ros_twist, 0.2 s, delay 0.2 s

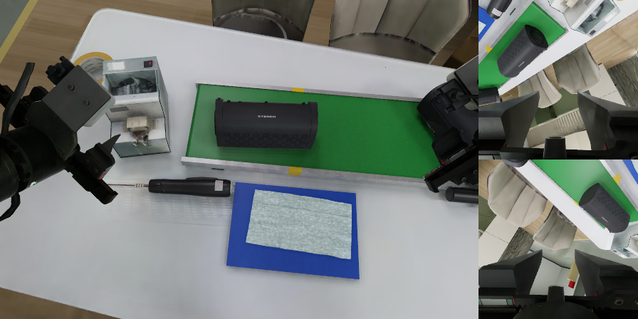R 388 -240 398, 74 18 -64, -52 76 -39, 47. L 346 202 371, 71 -24 -66, 57 75 34, 46. Camera 141 3 760, 41 3 -91, 9 -100 0

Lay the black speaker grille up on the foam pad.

right_twist: {linear: {x: 0.123, y: 0.026, z: -0.078}, angular: {x: -0.16, y: 0.28, z: 0.47}}
right_gripper: {position: 0.037}
left_twist: {linear: {x: 0.113, y: -0.042, z: -0.068}, angular: {x: 0.13, y: 0.30, z: -0.48}}
left_gripper: {position: 0.033}
